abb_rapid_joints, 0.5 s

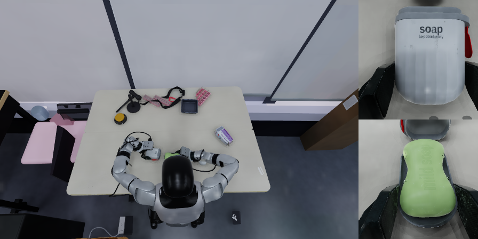R joints -58 -52 90 4 57 -12 20, 254 4 17, 14 89 -44, 99 -17 -2, 55. L joints -57 56 -58 36 -24 -14 -77, 286 153 23, -12 -59 -80, -99 17 3, 67. Camera -159 8 1133, 52 -3 -85, -6 -100 0
T_ROB_R: MoveAbsJ [-58.1,-51.8,89.7,4.2,57.3,-12.1,20.4], vmax, fine, tool0;
T_ROB_R: g_MoveTo 55.3;
T_ROB_L: MoveAbsJ [-56.6,56.5,-57.6,35.8,-23.6,-13.7,-77.3], vmax, fine, tool0;
T_ROB_L: g_MoveTo 67.3;

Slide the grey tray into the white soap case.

T_ROB_R: MoveAbsJ [-58.6,-49.4,89.1,3.4,58.4,-10.3,17.0], vmax, fine, tool0;
T_ROB_R: g_MoveTo 15.3;
T_ROB_L: g_MoveTo 26.4;
